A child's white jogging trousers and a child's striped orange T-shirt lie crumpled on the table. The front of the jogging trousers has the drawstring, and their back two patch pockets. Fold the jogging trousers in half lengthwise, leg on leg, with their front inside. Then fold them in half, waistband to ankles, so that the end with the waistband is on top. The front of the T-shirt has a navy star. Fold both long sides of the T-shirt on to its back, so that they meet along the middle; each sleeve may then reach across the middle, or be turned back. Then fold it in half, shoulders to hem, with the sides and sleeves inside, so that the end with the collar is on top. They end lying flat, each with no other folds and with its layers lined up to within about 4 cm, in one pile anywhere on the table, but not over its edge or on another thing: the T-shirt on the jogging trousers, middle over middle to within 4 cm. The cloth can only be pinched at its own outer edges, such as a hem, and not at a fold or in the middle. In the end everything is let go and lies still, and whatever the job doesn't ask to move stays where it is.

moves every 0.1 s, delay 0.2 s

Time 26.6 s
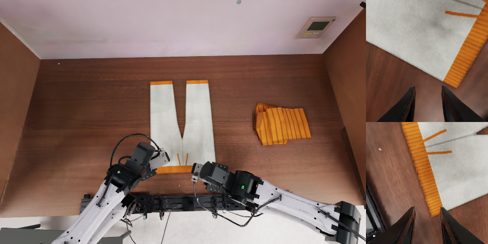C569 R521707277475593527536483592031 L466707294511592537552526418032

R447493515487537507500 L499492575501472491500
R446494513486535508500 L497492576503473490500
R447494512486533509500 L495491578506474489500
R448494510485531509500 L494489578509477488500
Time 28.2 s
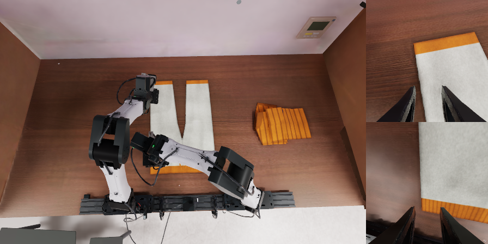C569 R467716287477597491597523503031 L461718378506576565599501490032

R491497508499504502500 L495487515505499497500
R493498508500503502500 L495489513505499498500
R493498508500503502500 L495489513504499498500
R496499506 L496491510503499499500
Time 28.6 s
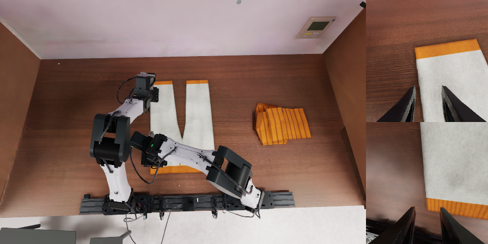C569 R465716287476596489597524499031 L461717379506575566600500492032

R496499504 L498494506
R497500502 L499499502
R498500501
hold
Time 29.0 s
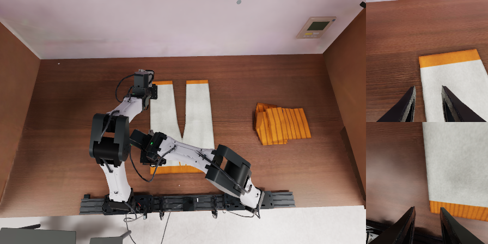C569 R465715288475596490597525497031 L460715381506573568600499493032

hold
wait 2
R499504502501499494500 L500503500503498501500
R498508504502499487500 L500506501505497503500
R499518504502499488500 L499520496502496503500
